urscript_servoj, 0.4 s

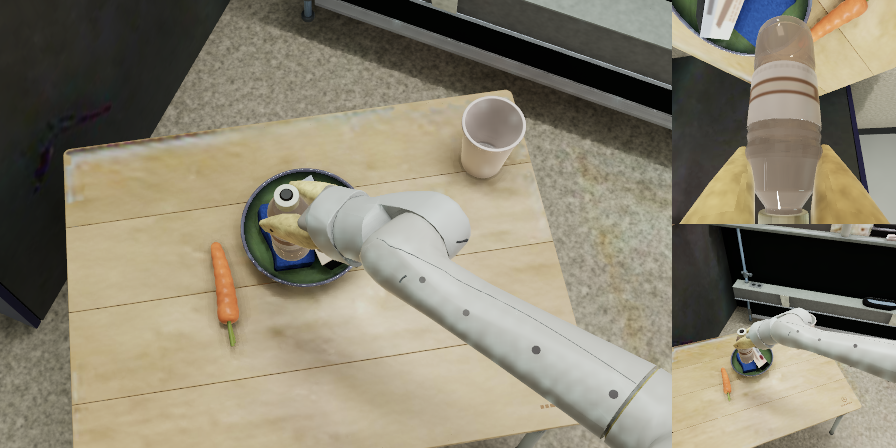R joints -18 44 71 84 -32 31 -191, 613 150 262, 36 68 -64, -89 46 -1, 59. Camera 150 13 1317, 39 5 -92, 14 -99 0
servoj([-0.3189, 0.7666, 1.2415, 1.4739, -0.5595, 0.5386, -3.3277])
rq_move(154)

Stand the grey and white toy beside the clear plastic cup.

servoj([-0.3038, 0.8070, 1.1917, 1.3476, -0.5427, 0.5972, -3.3572])
rq_move(224)
